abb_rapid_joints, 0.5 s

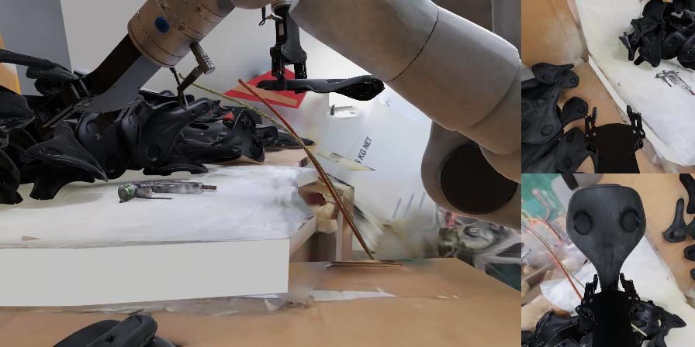R joints 126 35 -129 -116 28 -4 59, 299 -81 227, -10 13 -99, 39 92 9, 54. L joints 1 10 -25 -116 23 54 -59, 465 327 182, 79 -21 -58, -25 -97 1, 71. Camera 158 764 219, 22 -96 -19, -97 -23 0
T_ROB_R: MoveAbsJ [125.8,34.5,-128.9,-116.3,28.4,-4.3,58.8], vmax, fine, tool0;
T_ROB_R: g_MoveTo 53.7;
T_ROB_L: MoveAbsJ [1.2,10.0,-24.8,-115.8,22.7,54.0,-58.6], vmax, fine, tool0;
T_ROB_L: g_MoveTo 70.6;

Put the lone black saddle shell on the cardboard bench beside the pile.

T_ROB_R: MoveAbsJ [120.8,32.2,-126.0,-114.5,31.4,1.2,56.8], vmax, fine, tool0;
T_ROB_R: g_MoveTo 13.0;
